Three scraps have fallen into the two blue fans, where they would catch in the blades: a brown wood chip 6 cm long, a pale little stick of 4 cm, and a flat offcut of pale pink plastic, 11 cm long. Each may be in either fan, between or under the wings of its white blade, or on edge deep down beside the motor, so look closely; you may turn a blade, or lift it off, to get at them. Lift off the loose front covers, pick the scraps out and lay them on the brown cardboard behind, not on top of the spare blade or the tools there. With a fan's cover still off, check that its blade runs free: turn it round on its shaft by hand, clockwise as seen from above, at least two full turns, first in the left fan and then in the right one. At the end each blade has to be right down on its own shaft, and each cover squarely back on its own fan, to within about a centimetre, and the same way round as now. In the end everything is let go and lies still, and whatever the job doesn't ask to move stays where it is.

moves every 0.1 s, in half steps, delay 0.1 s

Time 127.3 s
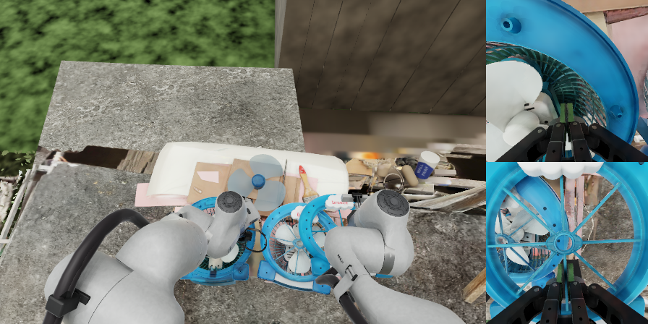C560 R583745311500600500600500499004e572628204 L493781324500600498597500476000e453631258

L445484409
L454484425
L440482441
L426482456
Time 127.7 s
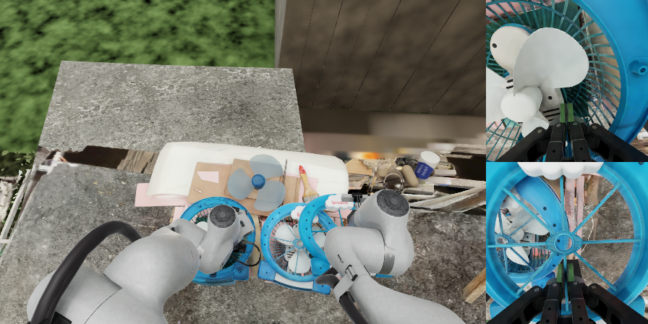C560 R583745311500600500600500499004e572628204 L487781313499600498597501476000e450628251

L407484464
L423484472
L423484492
L424486512
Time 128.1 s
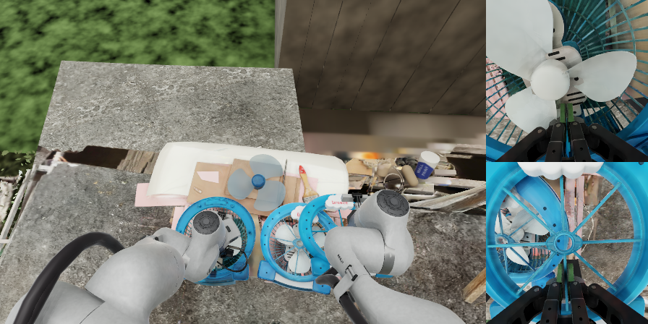C560 R583745311500600500600500499004e572628204 L475781310499600498597501478000e446627247

L417486527
L435490522
L451490539
L463490557
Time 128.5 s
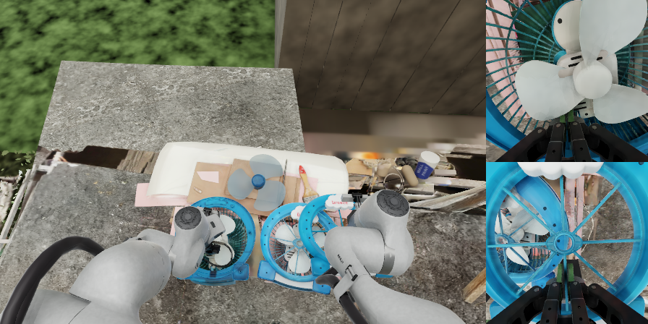C560 R583745311500600500600500499004e572628204 L466780314500600499598500479000e444627246

L467490577
L473496563
L493502566
L513504568496504500500
